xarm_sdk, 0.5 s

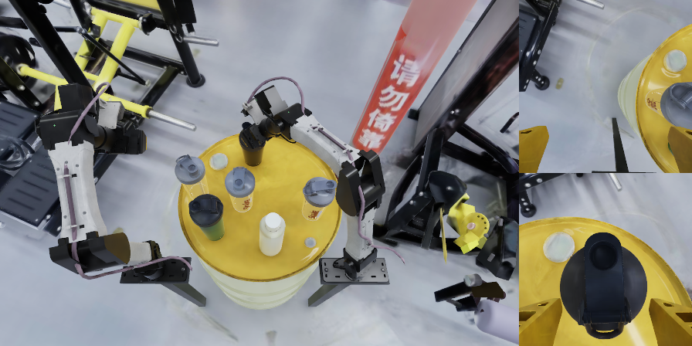R 404 -4 187, 42 39 -82, 68 -73 0, 68. L 267 359 319, 47 2 -88, 0 -100 -2, 94. Camera -199 -17 986, 49 0 -87, 0 -100 0
right.set_servo_cartesian([403.9, -4.3, 187.4, 180.0, -35.3, 42.9])
right.set_gripper_position(612)
left.set_servo_cartesian([267.1, 358.7, 318.8, -178.9, -28.3, -0.3])
left.set_gripper_position(850)

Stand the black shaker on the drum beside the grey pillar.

right.set_servo_cartesian([399.3, -7.0, 170.6, 180.0, -33.5, 43.1])
right.set_gripper_position(488)
